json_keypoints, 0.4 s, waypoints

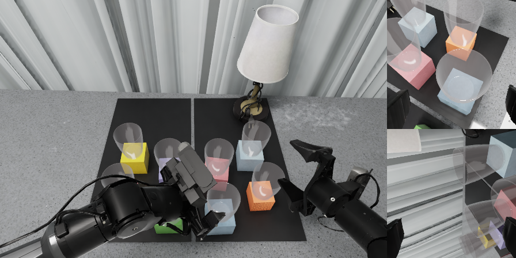R 262 -205 235, 87 39 -31, -36 5 -93, 99. L 201 -18 204, 37 -60 -71, -85 -53 0, 99. Camera -22 4 699, 63 1 -77, 1 -100 0
{"right": {"points": [157.9, -251.5, 272.2, 283.2, -208.0, 290.1, 240.7, -201.7, 179.6]}, "left": {"points": [157.0, 54.2, 289.2, 150.6, -49.2, 204.1, 252.2, 13.7, 204.0]}}

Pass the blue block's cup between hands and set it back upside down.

{"right": {"points": [157.8, -251.5, 272.2, 283.4, -208.1, 290.7, 240.4, -201.5, 179.1]}, "left": {"points": [156.6, 44.3, 281.1, 148.2, -60.1, 197.4, 251.7, 0.3, 197.4]}}
